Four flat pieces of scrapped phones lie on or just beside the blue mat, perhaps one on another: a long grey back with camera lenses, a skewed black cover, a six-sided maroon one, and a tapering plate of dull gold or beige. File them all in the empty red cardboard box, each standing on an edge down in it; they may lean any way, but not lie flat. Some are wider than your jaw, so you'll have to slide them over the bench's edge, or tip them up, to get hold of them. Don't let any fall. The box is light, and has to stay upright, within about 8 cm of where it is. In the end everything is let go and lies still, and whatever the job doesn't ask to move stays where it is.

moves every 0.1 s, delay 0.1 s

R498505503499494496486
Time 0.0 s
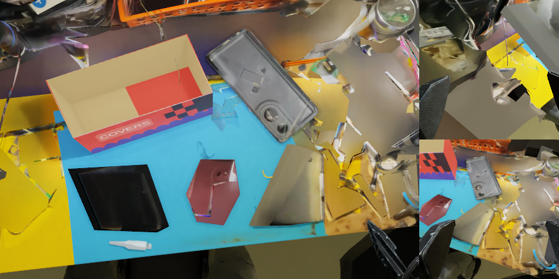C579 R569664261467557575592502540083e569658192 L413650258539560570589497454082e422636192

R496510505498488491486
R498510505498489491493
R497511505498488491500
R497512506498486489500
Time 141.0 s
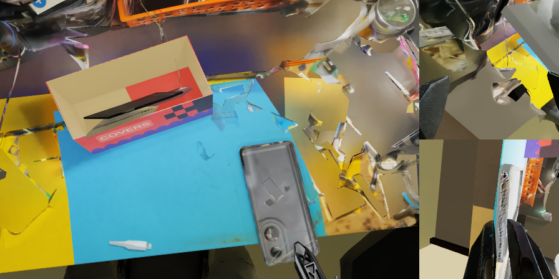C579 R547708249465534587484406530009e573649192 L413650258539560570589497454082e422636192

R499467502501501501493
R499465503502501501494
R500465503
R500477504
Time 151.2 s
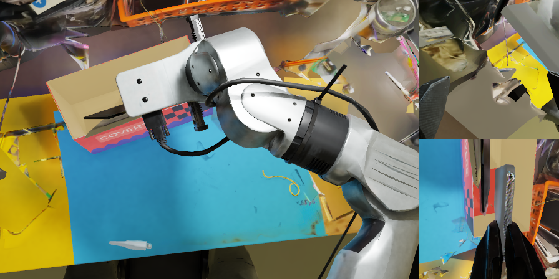C579 R501674297474595516465475590003e551630263 L413650258539560570589497454082e422636192

R499502498
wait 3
R500502500
R500503501
R500503501500499500517
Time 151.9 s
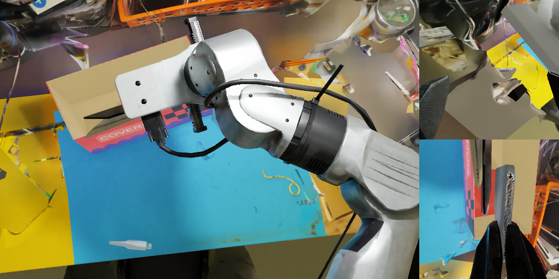C579 R501675297474595516465475590003e551631263 L413650258539560570589497454082e422636192

R500502500500499500517
R500501499500500500511
hold
hold
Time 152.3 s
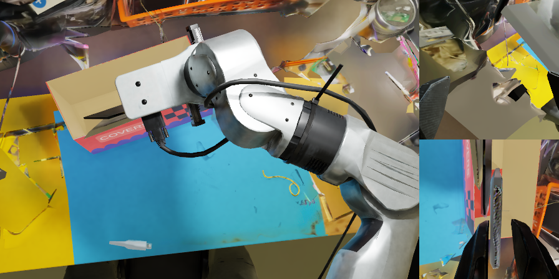C579 R501675297474595516464475590018e551631263 L413650258539560570589497454082e422636192

hold
R502482496
R504463492
R517455493503499501540
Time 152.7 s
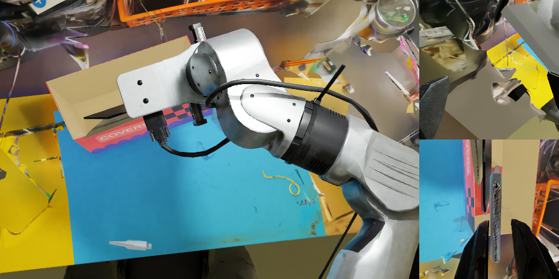C579 R502672297475595517465475590018e552629263 L413650258539560570589497454082e422636192

R529459496506499501540
R526475497505499501527
R513486497504498501508
R506494497502498501500
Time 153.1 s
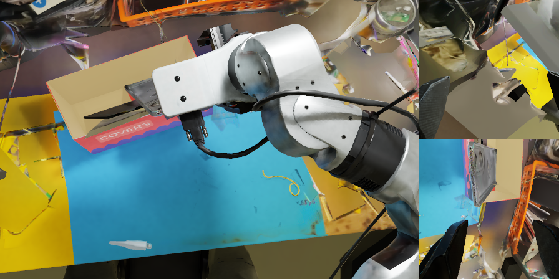C579 R511660296475594523465469589059e559623258 L413650258538560570589497454082e422636192

R507497498
R507498499501499501500
R506498499
R505498499501499500500e505493494
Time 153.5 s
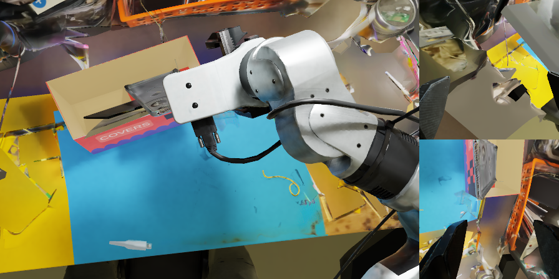C579 R514659295474593524464467587059e562622256 L413650258538560570589497454082e422636192

R504497500e504493495
R505499499500500500500
R505501499
R506500499501501501500
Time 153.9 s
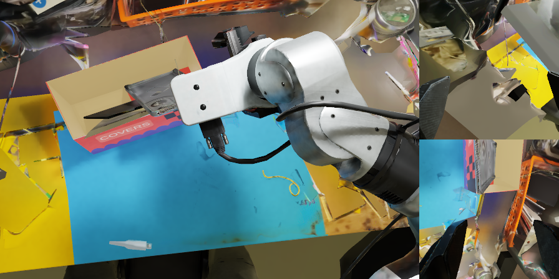C579 R515658296474593526463466586059e563621255 L413650258538560570589497454082e422636192

R505500499
R505499499
R504498499501500501500
R505498499
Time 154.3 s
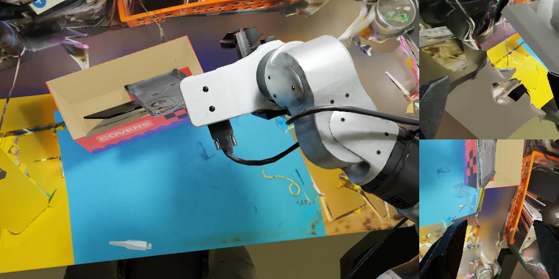C579 R518658296474593528464464586059e565621253 L413650258538560570589497454082e422636192

R504498499
R504498500501500501500
R503499500
hold
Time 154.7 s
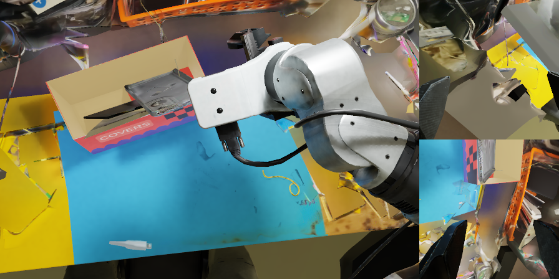C579 R519658296474592529464463586059e566621252 L413650258538560570589497454082e422636192

hold
hold
hold
hold
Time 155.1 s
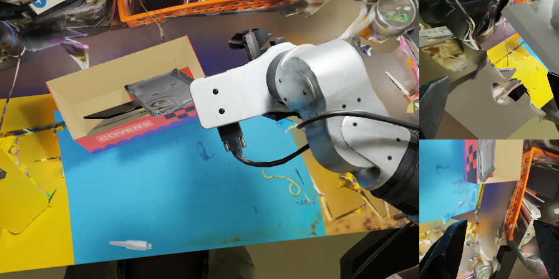C579 R519657296474592529464463586059e566621252 L413650258538560570589497454082e422636192

hold
hold
hold
hold
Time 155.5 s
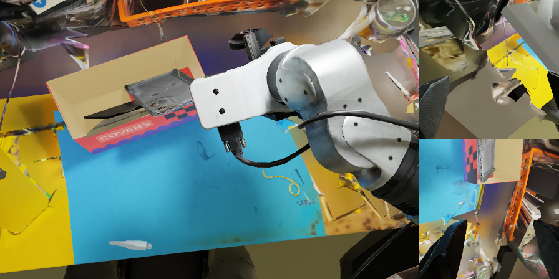C579 R519657296474592529464463586059e566621252 L413650258538560570589497454082e422636192

hold
hold
hold
hold
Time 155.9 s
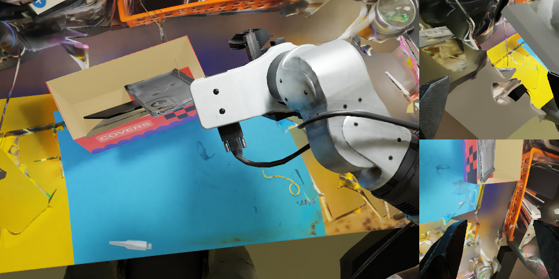C579 R519657296474592529464463586059e566621252 L413650258538560570589497454082e422636192

done
